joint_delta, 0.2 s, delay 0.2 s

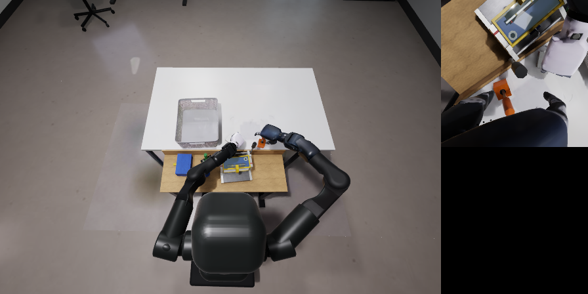R joints -89 -63 95 10 -2 -21 7, 509 -224 228, 7 17 -98, 54 82 18, 67, tips -17 83 170, -18 166 178, -22 93 113, -40 97 114, -58 100 109. L joints -69 -2 -58 48 61 0 -29, 564 -93 41, 24 29 -93, 66 -75 -6, 72, tips -12 94 158, -13 186 161, 3 107 105, 22 112 108, 41 115 108. Camera 80 18 1116, 40 -1 -92, 0 -100 1

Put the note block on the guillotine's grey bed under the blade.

R500500500500500500500505i500500500 L503457515557513578523505t500500500i500499500
